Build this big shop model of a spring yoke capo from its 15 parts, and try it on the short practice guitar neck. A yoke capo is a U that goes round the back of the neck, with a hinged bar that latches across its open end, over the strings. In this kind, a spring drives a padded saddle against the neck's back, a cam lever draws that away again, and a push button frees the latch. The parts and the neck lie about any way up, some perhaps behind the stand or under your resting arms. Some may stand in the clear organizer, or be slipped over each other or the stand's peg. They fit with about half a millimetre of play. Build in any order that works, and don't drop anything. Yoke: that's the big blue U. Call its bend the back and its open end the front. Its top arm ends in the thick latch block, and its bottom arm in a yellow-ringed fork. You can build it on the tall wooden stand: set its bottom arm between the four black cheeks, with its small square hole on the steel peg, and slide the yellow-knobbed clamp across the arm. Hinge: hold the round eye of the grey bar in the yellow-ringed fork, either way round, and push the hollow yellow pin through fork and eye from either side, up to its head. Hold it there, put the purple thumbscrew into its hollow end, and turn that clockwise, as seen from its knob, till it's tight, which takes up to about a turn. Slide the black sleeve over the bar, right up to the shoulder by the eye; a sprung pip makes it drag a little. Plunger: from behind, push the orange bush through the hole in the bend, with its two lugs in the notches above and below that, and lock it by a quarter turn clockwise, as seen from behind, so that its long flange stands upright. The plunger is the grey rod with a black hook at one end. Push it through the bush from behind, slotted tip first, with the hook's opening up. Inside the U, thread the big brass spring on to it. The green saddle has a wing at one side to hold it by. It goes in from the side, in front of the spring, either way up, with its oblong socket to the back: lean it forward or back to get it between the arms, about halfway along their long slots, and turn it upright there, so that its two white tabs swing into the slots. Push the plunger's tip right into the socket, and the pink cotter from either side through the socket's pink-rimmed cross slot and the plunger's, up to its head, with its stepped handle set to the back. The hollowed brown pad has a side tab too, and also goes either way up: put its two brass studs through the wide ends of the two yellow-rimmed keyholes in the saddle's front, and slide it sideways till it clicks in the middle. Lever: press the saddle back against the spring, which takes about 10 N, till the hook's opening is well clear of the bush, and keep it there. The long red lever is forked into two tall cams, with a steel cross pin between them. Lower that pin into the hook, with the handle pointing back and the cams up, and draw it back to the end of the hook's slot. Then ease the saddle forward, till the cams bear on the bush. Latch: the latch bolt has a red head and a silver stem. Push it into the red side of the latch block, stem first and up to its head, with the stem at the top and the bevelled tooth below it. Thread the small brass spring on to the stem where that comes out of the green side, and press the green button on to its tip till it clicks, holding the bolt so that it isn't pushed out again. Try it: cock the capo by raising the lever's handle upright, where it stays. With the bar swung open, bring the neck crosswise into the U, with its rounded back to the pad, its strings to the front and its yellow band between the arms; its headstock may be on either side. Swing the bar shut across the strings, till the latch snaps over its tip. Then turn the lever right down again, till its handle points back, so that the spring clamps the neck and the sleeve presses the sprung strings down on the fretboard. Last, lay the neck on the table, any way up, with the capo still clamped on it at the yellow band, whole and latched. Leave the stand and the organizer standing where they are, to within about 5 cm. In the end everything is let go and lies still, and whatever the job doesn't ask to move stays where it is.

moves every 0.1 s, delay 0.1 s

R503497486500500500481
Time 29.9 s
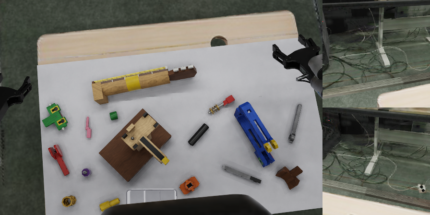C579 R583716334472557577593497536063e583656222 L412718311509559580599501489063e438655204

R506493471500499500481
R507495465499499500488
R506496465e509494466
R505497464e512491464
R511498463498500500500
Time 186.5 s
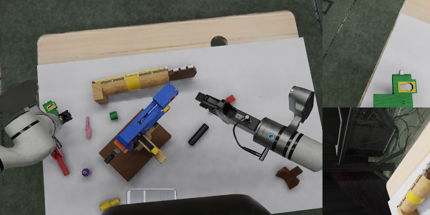C579 R527702295423540550536592481033e615638217 L434744287488597521586500552032e414633237

R527504525496502487500
R527504528497501487500
R525505529496502487500
R521502528497502488500
R514499519499500492500
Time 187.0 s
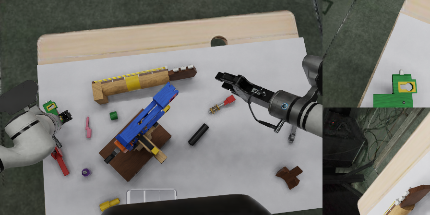C579 R540706308437561548553579470033e623622238 L434744287488597521586500552032e414633237

R510500516499500494500
R510504515498501494500
R509502517499501494500
R507501514499501495500
R506501511499501496500
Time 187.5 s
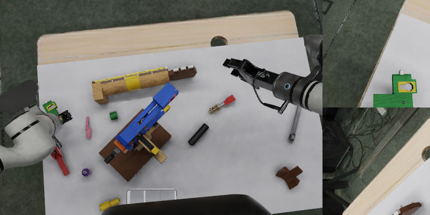C579 R545707315444569546561572467033e622612252 L434744287488597521586500552032e414633237

R506501509500501497500
R505501507500501497500
R505501506
R504500507499500498500
R504501506499501497500e494491511
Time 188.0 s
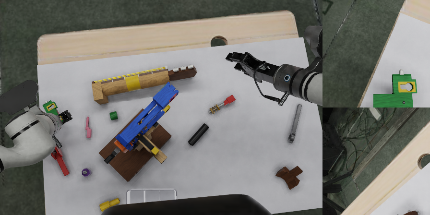C579 R547708319448572546564569466033e619609258 L434744287488597521586500552032e414633237

R502500505
R502499503
R502500501
hold
hold
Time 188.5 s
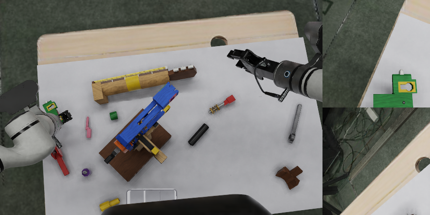C579 R548708320450573546566567465033e618607260 L434744287488597521586500552032e414633238

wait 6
L510487516502494498490
L519474533503488495490
L528469542504487493490
L528470538504485493490
L531472534503485492490
L532473533503485492490
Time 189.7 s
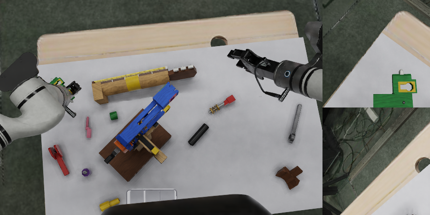C579 R548708320450573546565567465033e618607260 L445731304492597524570488570032e419630246

L533473529502484492490
L535474526502485491490
L535476523501485491490
L535477520501485491490
L534479516500486492490
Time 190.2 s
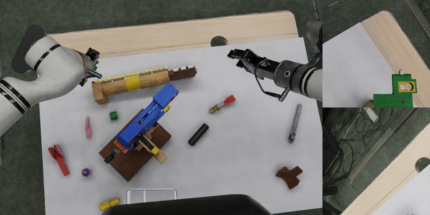C579 R548708320450573546565567465033e618607260 L462717319500596527543476587032e429627255

L531482512499487492490
L524486508500491494490
L525487505499491494490
L528485505498488493490
L525487505499491494490
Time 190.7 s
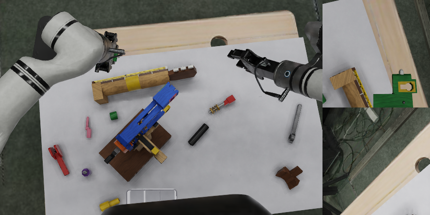C579 R548708320450573546565567465033e618607260 L476709324507596527518473594032e437624260

L525489501499491494490
L528488499497488493490
L524490500498492495490
L525490498498491495490
L529490494496488493490
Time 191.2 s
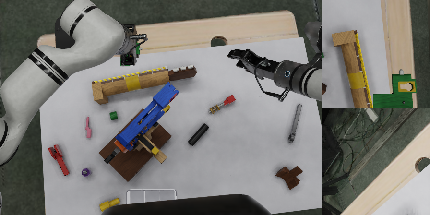C579 R548708320450573546565567465033e618607260 L489702325513596526497475597032e444622263

L525491496497492494490
L523493493497492495490
L528492489496488493490
L526493490497492494490
L524495488496493495490
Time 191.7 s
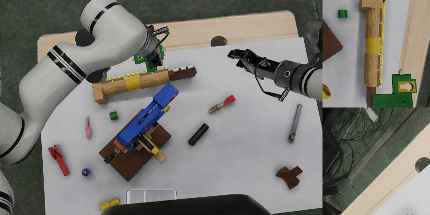C579 R548708320450573546565567465033e618607260 L503698322520595523475482595032e450621264

L527494484494489494490
L525495486495492495490
L524497484496493496490
L526498479494490495490
L526498480494492495490e506497501
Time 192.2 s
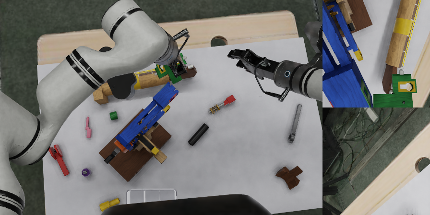C579 R548708320450573546565567465033e618607260 L515695314525595518457494590032e455622264

L523499479495492496490e504497501
L523499477495491496490
L522501475494493496490
L512502485496497498490
L509503488497497499490
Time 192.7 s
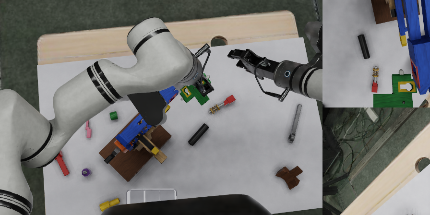C579 R548708320450573546565567465033e618607260 L527695303531594513444507583032e458623264

L509504486497496499490e499498501
L511504484497497498490e498497502
L507502490498497499490
L505501493
L505502492499499499490
